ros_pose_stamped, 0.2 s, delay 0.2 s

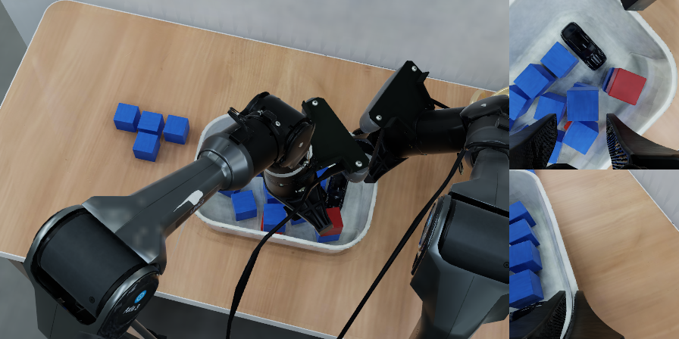R 379 -51 68, 15 66 -73, 94 -33 -11, 10. L 258 15 96, 12 -12 -99, -69 -72 1, 44. Camera -115 -28 959, 41 11 -90, 26 -97 0
right_pose: {position: {x: 0.3794, y: -0.0505, z: 0.0683}, orientation: {x: -0.771, y: -0.520, z: -0.268, w: 0.250}}
right_gripper: {position: 0.0098}
left_pose: {position: {x: 0.2584, y: 0.0147, z: 0.0962}, orientation: {x: 0.924, y: -0.372, z: 0.077, w: 0.035}}
left_gripper: {position: 0.0445}

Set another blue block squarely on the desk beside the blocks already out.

right_gripper: {position: 0.0052}
left_pose: {position: {x: 0.2622, y: 0.0114, z: 0.0764}, orientation: {x: 0.924, y: -0.373, z: 0.078, w: 0.035}}
left_gripper: {position: 0.0446}
